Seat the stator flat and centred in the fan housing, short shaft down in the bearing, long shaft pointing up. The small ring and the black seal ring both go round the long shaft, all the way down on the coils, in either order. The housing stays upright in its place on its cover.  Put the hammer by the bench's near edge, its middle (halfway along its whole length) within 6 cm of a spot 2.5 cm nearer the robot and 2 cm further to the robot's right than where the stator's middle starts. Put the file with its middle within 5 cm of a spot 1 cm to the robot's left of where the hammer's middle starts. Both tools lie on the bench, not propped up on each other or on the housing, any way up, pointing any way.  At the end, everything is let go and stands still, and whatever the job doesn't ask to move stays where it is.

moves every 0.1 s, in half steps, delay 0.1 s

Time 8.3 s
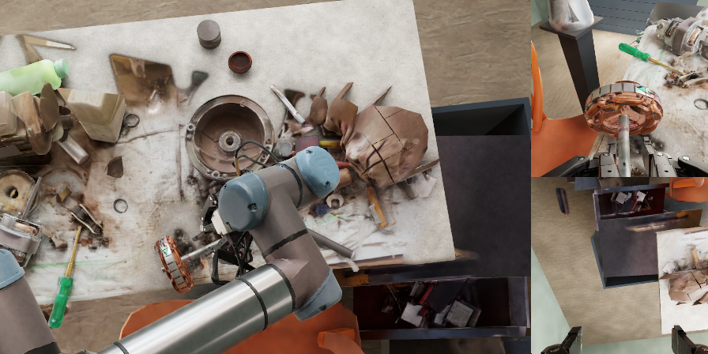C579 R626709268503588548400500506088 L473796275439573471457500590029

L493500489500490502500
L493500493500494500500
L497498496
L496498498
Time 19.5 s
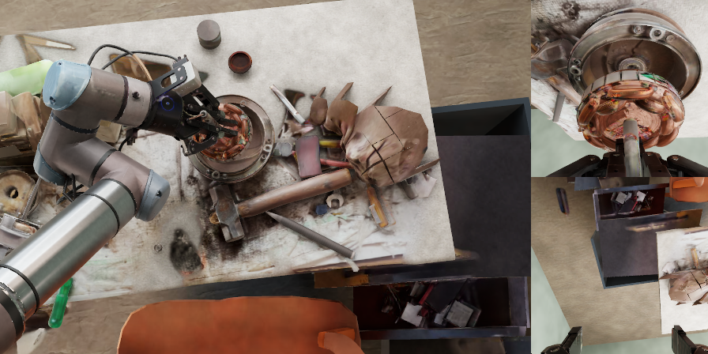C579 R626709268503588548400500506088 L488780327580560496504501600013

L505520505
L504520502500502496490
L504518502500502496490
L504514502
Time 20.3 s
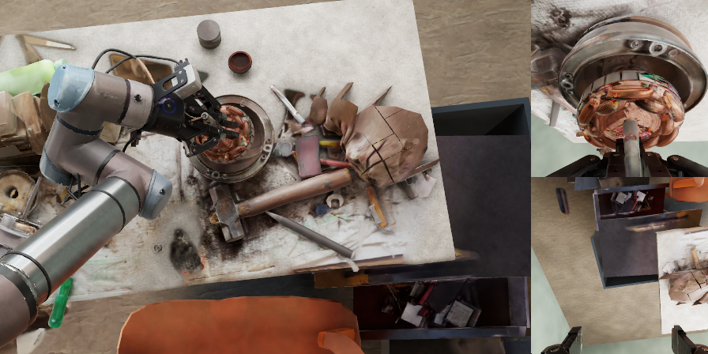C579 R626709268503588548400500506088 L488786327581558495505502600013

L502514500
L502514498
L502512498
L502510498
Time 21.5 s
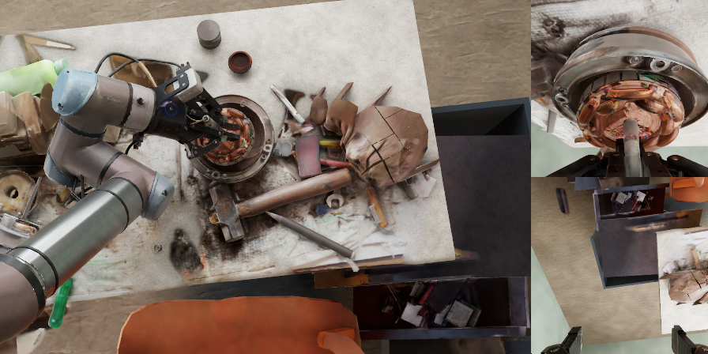C579 R626709268503588548400500506088 L488790328582558495505502600013

L500506498
L500506498
L502506498
L502506498
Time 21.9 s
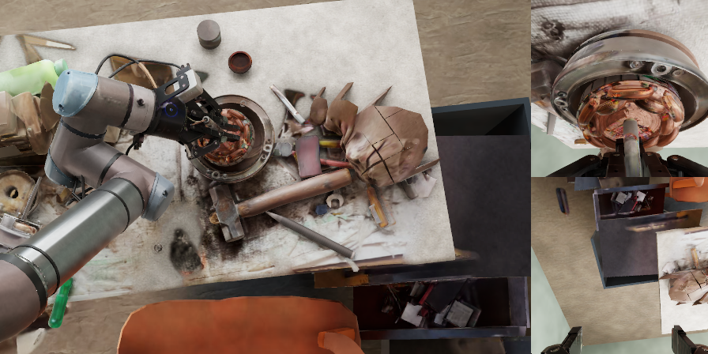C579 R626709268503588548400500506088 L488791328582558495505502600013

L502504498
hold
hold
hold
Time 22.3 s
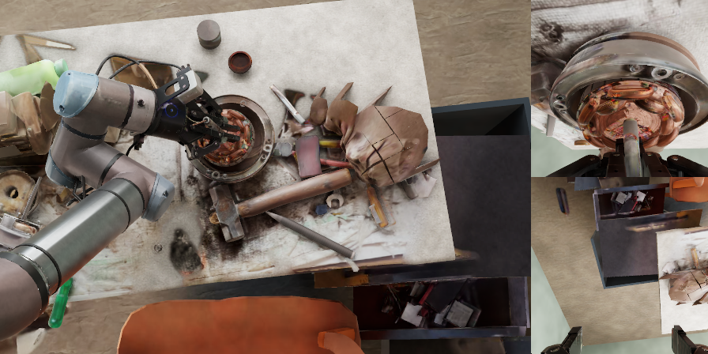C579 R626709268503588548400500506088 L488792327582557495505502600013

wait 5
L498500502
L498500504
L498502504
L498504504
L498506504
L498508504
L500508504
L500508504
L500508504
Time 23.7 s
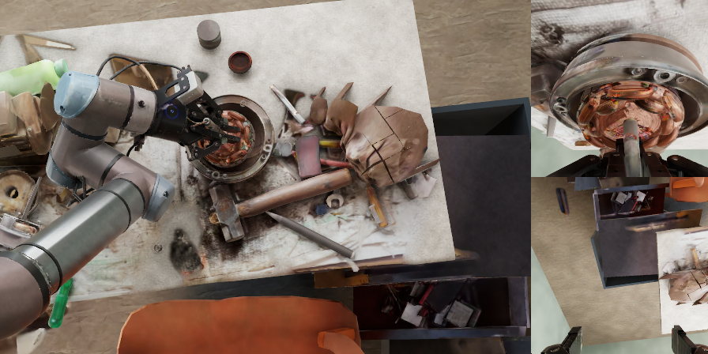C579 R626709268503588548400500506088 L488793327582557495505502600013

L500508504
L500508504
L500508502
L498510502
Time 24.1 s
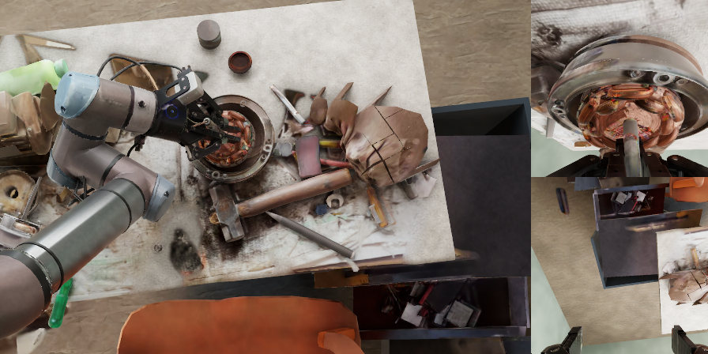C579 R626709268503588548400500506088 L489794327582557495505502600013

L498510502
L498508502
L498510502
L498512502
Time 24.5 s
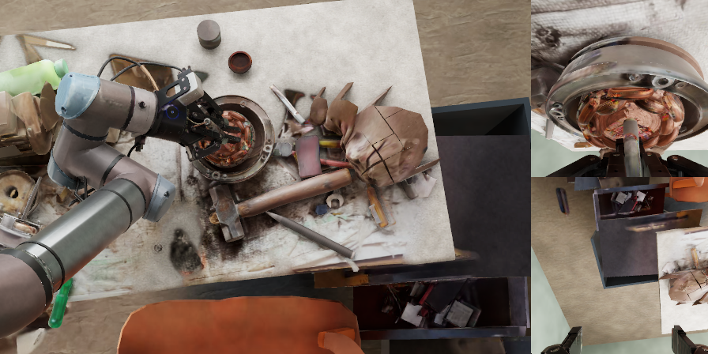C579 R626709268503588548400500506088 L489794328582557495505501600013

L498514502
L498514502
L498514502
L496512502
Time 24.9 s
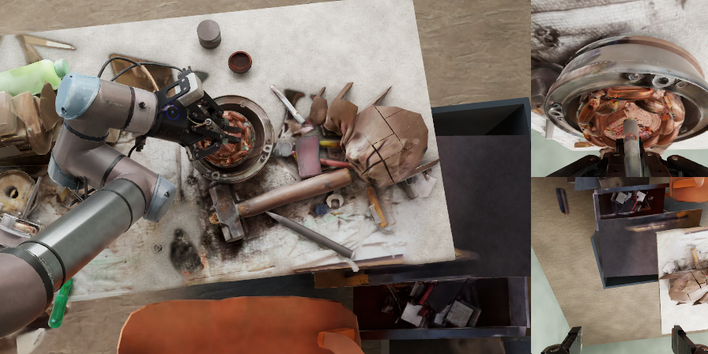C579 R626709268503588548400500506088 L489794327582557495505501600013

L500500500500500500490
hold
hold
hold
L500500500500500500522
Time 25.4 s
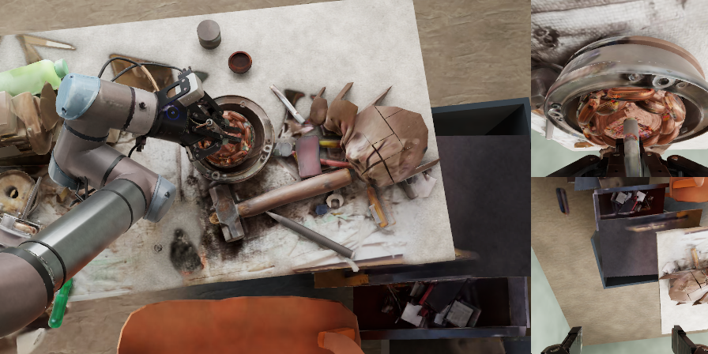C579 R626709268503588548400500506088 L489794327582557495505501600013

L500500500500500500522
L500500500500500500522
L500500500500500500522
L500502502500500500520
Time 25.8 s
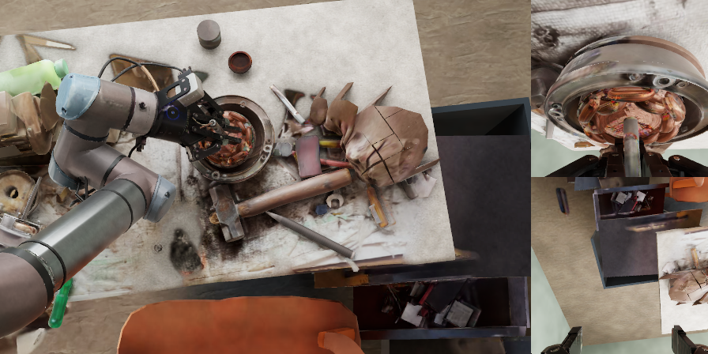C579 R626709268503588548400500506088 L489794327582556495506501600023

L498502502500500500505
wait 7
L488486501
L478470501
L478458501499498508500
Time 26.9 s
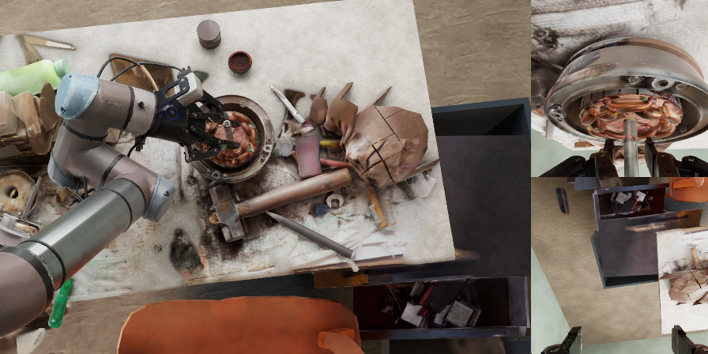C579 R626709268503588548400500506088 L488794328582556495506501600035

L482446500500498514500
L488432499499496528500
L492418497499494538500
L496406498498492546500
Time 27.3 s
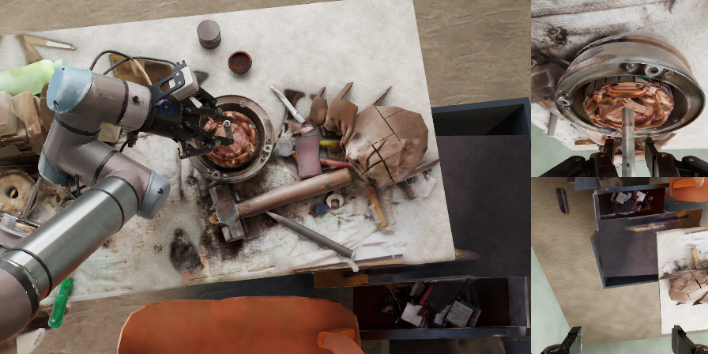C579 R626709268503588548400500506088 L486788328579561495504502600035

L496396498500492550500
L496390498499490554500
L495388495499490554500
L495386495499490556500
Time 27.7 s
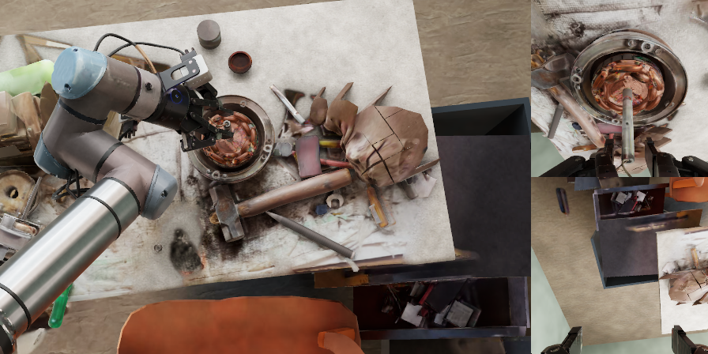C579 R626709268503588548400500506088 L486777328565576497500503600035

L495386495499492556500
L497412496499494542500
L497436496501496528500
L498462496500498516500
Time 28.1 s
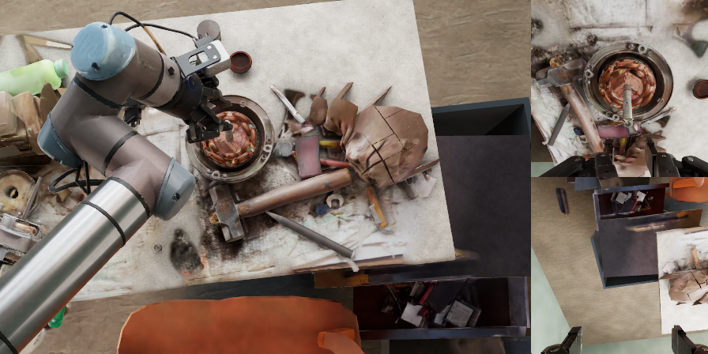C579 R626709268503588548400500506088 L485765328547588499496503600035

L498478498501498508500
L500486498
L500492498
L502494498
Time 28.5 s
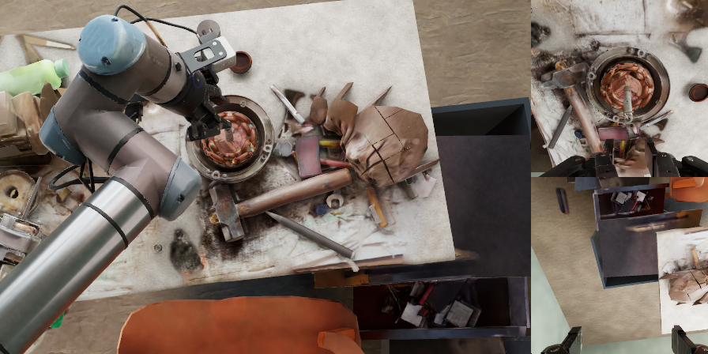C579 R626709268503588548400500506088 L485762328542591499495503600035

L502494498
L502494498
L493508493
L464542482499498508500
L422592460500496520500
L371646434498492534500
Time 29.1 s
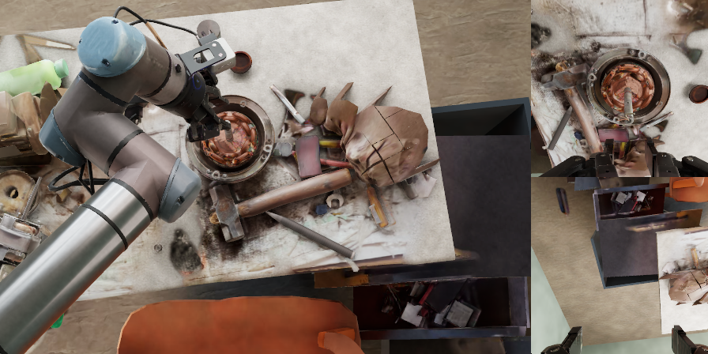C579 R626709268503588548400500506088 L483764327541591499495503600035

L324688406499490544500
L351654417499492538500
L325666398499492542500
L309664384499494544500
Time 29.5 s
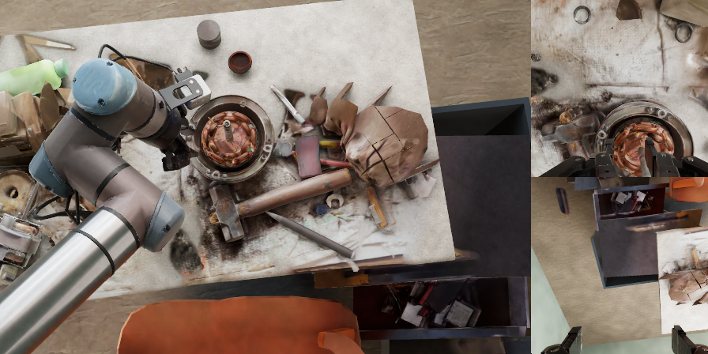C579 R626709268503588548400500506088 L466783319526596500491503600035

L346628405500496534500
L335624397500496536500
L345608401500496532500
L367586415501496528500
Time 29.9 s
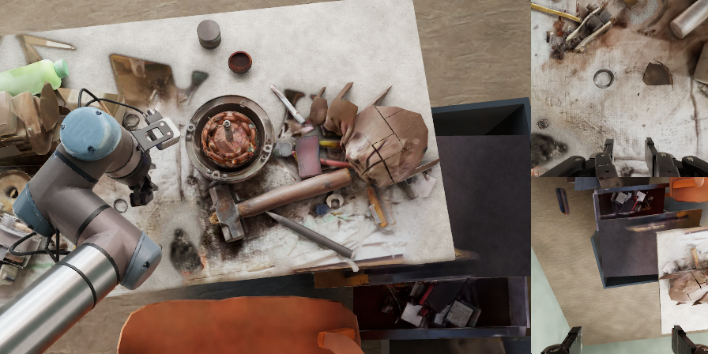C579 R626709268503588548400500506088 L446800306510599500489501599035

L405560438500498520500
L442534461501498512500
L470518478501500506500
L485508488
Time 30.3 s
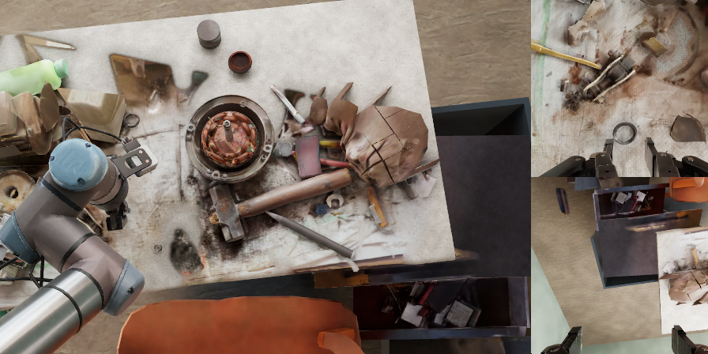C579 R626709268503588548400500506088 L433809298501600500487500599035

L495502493
L498500498
hold
hold
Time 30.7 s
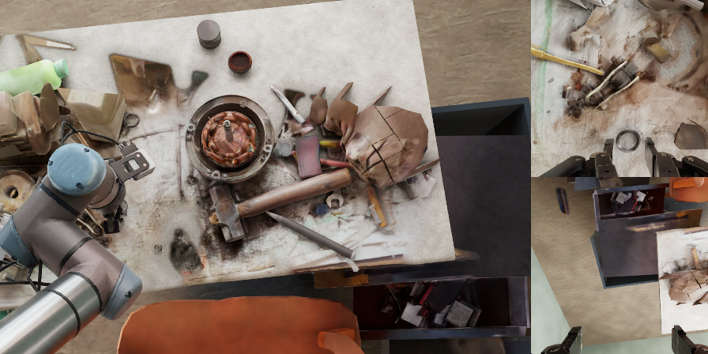C579 R626709268503588548400500506088 L432809297500600500487500599035

hold
L500502498
L500506498
L500508498
L500510498
L500512498
L500512498
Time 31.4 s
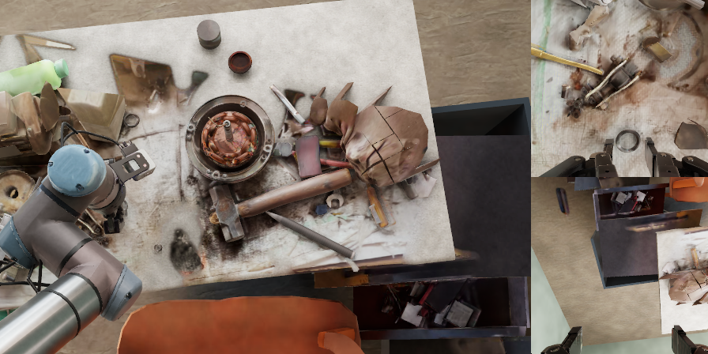C579 R626709268503588548400500506088 L432810297500600501488499599035

L500512500
L500510500
L500508500
L498508498
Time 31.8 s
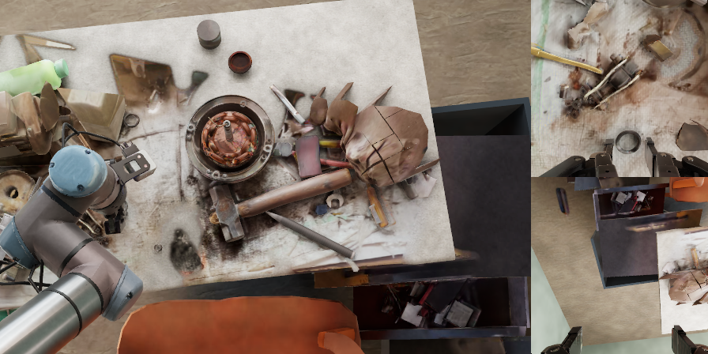C579 R626709268503588548400500506088 L432811298500600501488499599035

L498508498
L498510498
L498510498
L500510500
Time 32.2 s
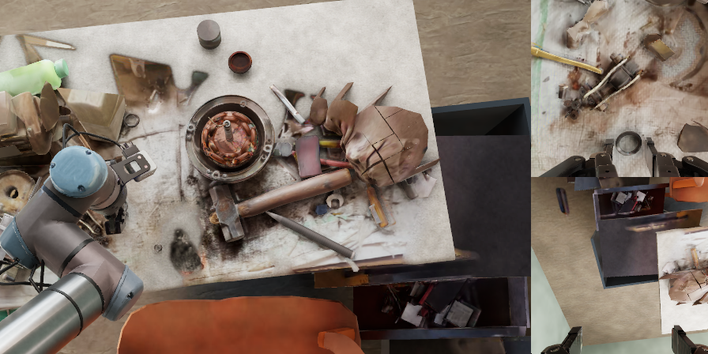C579 R626709268503588548400500506088 L432812297500600501488500599035

L500508500
L500508500
L500506500
L498504498
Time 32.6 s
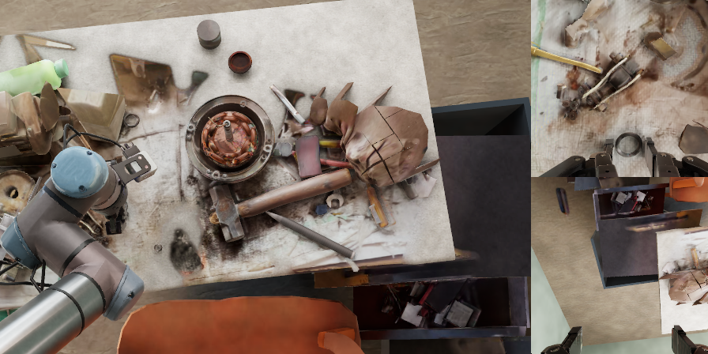C579 R626709268503588548400500506088 L432813298500600500488500599035

hold
hold
hold
L500502500
hold
hold
hold
hold
hold
L500502500
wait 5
L500502500
hold
hold
hold
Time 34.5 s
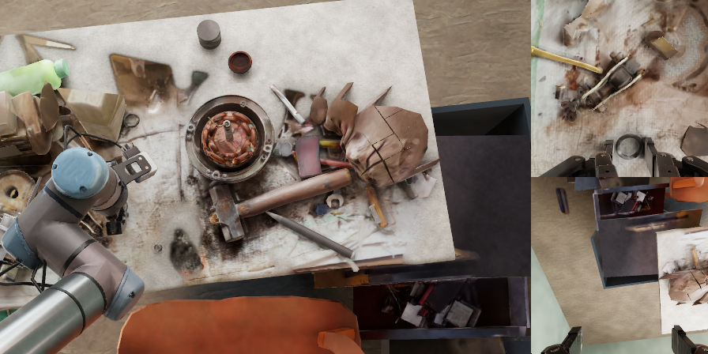C579 R626709268503588548400500506088 L432814297500600501487500599035

hold
hold
L500502500
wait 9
L498500498
L498498498
hold
hold
L498498498498500500464
L500498498498500500464
L500498500498500500464
hold
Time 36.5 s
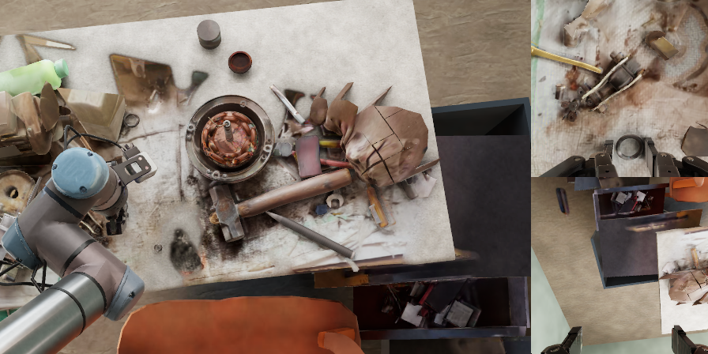C579 R626709268503588548400500506088 L432814297500600500487500599032

L500500500500500500471
L500500500500500500471
L500500500500500500471
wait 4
L500488500
L500476500
L509458505500500502490
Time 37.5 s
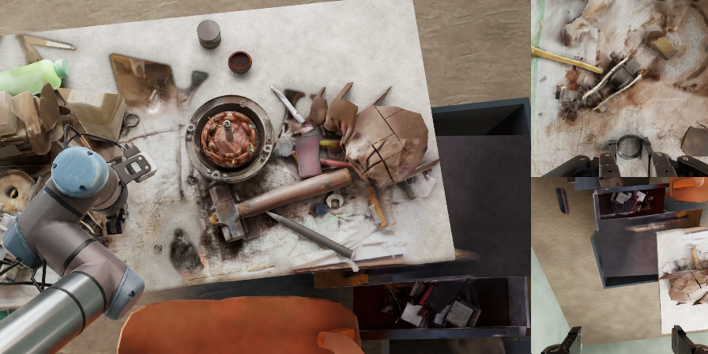C579 R626709268503588548400500506088 L432814297500600500487500599028

L521444513500500504490
L547424528499500506490
L572410541499500510490
L592402553501500512490
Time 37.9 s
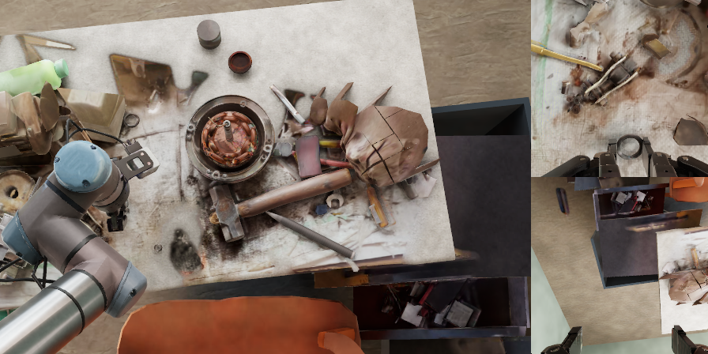C579 R626709268503588548400500506088 L434808298498600499487501599028

L605396561501500512490
L613396566500500514490
L617398567498500514490
L621400569498500514490
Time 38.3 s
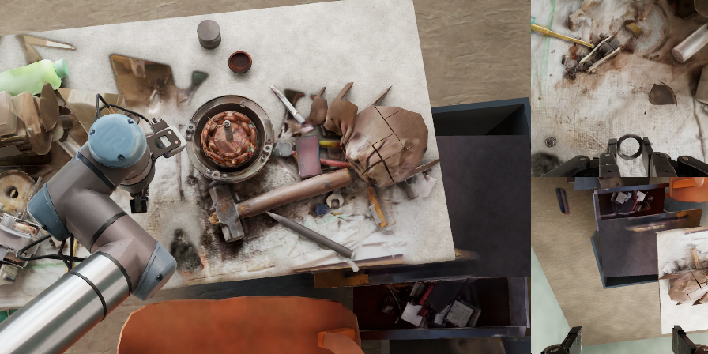C579 R626709268503588548400500506088 L446796306493600499487500599028

L623402569498500514490
L623404569498500514490
L623404569498500514490
L623404569498500514490
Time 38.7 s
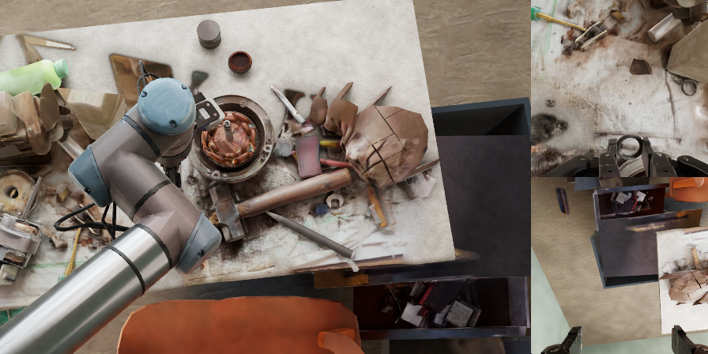C579 R626709268503588548400500506088 L460785314487599498487500599028

L625406569498500514490
L625406569498500514490
L625408569498500514490
L594430552499500510490
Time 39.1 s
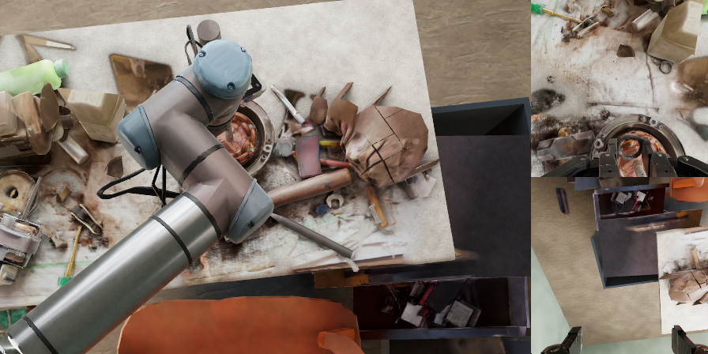C579 R626709268503588548400500506088 L475774323481598497487500599028

L564452534499500508490
L536472518
L517486508
L510492503
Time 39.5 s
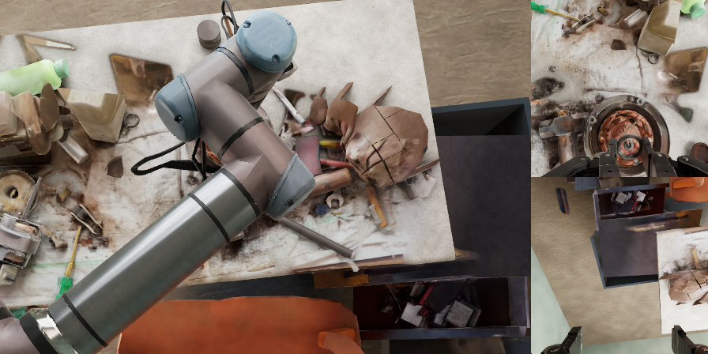C579 R626709268503588548400500506088 L484767328478597497487500599028

L504496502
L502498500
hold
hold
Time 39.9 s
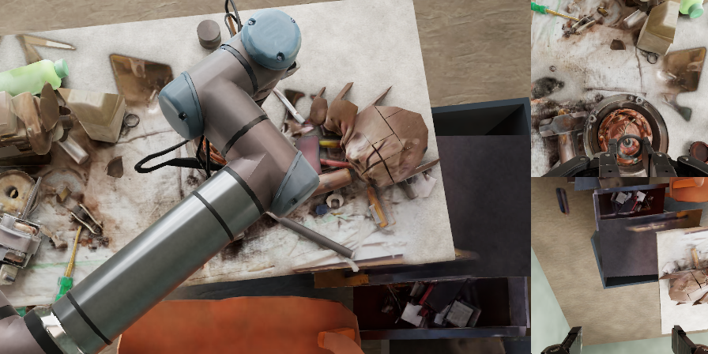C579 R626709268503588548400500506088 L485767328477597497487500599028

L502508500
L500518500
L500528500
L500536500
L498540498
L498540498
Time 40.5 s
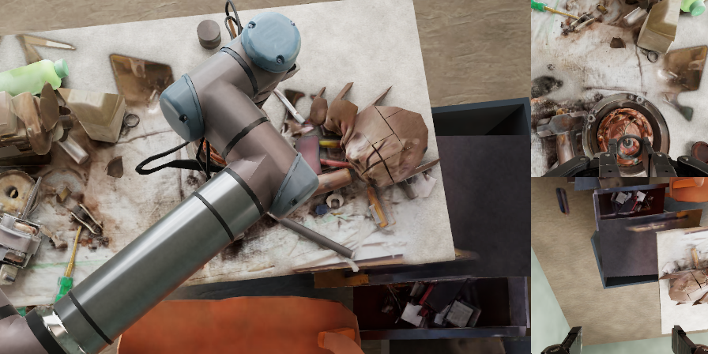C579 R626709268503588548400500506088 L485769328477597497487500599028

L498538498
L500534500
L500530500
L500528500
